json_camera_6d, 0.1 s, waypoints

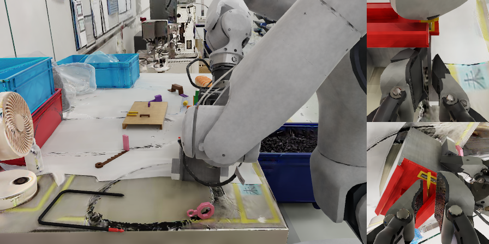R 86 24 708, -7 98 -19, 37 -15 -92, 12. L 81 70 676, 11 22 97, 99 4 -12, 3. Camera 400, 0 -93 -38
{"right": {"position": [0.086, 0.024, 0.708], "rotation": [0.925, 0.141, 0.353, 0.372, -0.154, -0.915], "gripper": 0.012}, "left": {"position": [0.081, 0.070, 0.676], "rotation": [0.066, -0.975, 0.213, 0.992, 0.041, -0.120], "gripper": 0.003}}

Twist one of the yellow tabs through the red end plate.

{"right": {"position": [0.086, 0.006, 0.712], "rotation": [0.922, 0.144, 0.360, 0.380, -0.158, -0.911], "gripper": 0.012}, "left": {"position": [0.081, 0.070, 0.677], "rotation": [0.072, -0.975, 0.211, 0.992, 0.048, -0.117], "gripper": 0.000}}
